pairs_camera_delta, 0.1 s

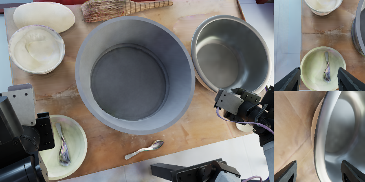R 319 26 827, -16 -35 92, 36 -89 -27, 54. L -236 67 531, -29 -25 92, 95 -16 26, 46. Camera 854, 23 -24 -94

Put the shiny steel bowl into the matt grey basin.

R: position x=-2 y=-6 z=+17 rotation rx=-0.1 ry=+0.0 rz=+0.1 grip=-1 | L: position x=+0 y=+0 z=+0 rotation rx=+0.0 ry=-0.1 rz=-0.1 grip=+1
